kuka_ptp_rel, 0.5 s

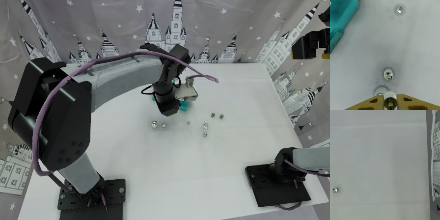R joints -14 76 96 -83 -5 -10, 272 -359 313, 46 -2 -89, -3 -100 0, 94. L joints -45 99 76 -58 8 31, 234 48 116, 2 -22 -97, -97 -23 3, 10. Camera -73 127 626, 51 -11 -85, -11 -99 6

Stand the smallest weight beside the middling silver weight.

L: PTP_REL {A1 -1.82, A2 7.06, A3 -9.87, A4 17.26, A5 -0.47, A6 -1.69}
L: GRIP(0.0)
